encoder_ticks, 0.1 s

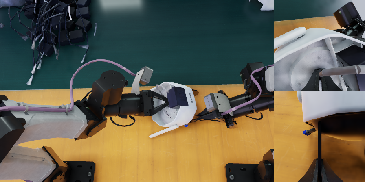R joints 2 103 31 -34 -63 -108, 162 -124 41, -16 88 -44, 98 18 0, 3. L joints -44 89 20 41 32 -53, 193 -26 97, 18 -90 -41, -27 -44 85, 3. Camera -12 -15 690, 37 11 -92, 2 -99 -11
2074,3218,2396,1663,1335,822,3,1552,3061,2275,2512,2407,1440,3

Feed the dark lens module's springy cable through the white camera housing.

2074,3218,2396,1663,1335,822,0,1551,3062,2276,2510,2409,1442,0
